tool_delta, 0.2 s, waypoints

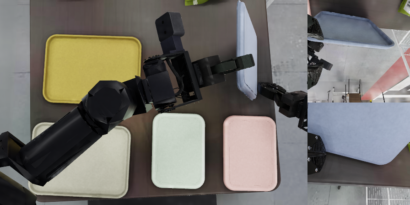R 352 991 160, -41 76 50, 91 35 22, 1. L 210 701 163, 76 58 29, 58 -81 7, 44. Camera 851, 1 99 10, 100 -1 0

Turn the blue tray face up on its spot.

R502499502505501503502 L493526517501499501499
